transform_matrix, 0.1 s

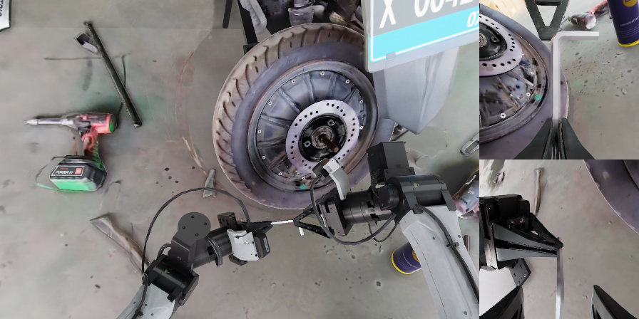R 230 -77 239, 6 79 -61, 61 -52 -60, 50. L 227 -1 185, 43 -87 -25, -83 -28 -48, 6. Camera -5 52 892, 48 0 -87, 1 -100 0
right matrix: 0.790 0.610 0.062 0.230 0.336 -0.515 0.788 -0.077 0.513 -0.602 -0.612 0.239; gripper: 0.050
left matrix: -0.347 -0.835 0.427 0.227 -0.410 -0.275 -0.870 -0.001 0.844 -0.477 -0.247 0.185; gripper: 0.006

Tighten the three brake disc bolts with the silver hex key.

right matrix: 0.802 0.595 0.052 0.228 0.336 -0.521 0.785 -0.067 0.494 -0.612 -0.618 0.226
left matrix: -0.337 -0.827 0.450 0.233 -0.412 -0.301 -0.860 0.000 0.847 -0.475 -0.239 0.188; gripper: 0.000
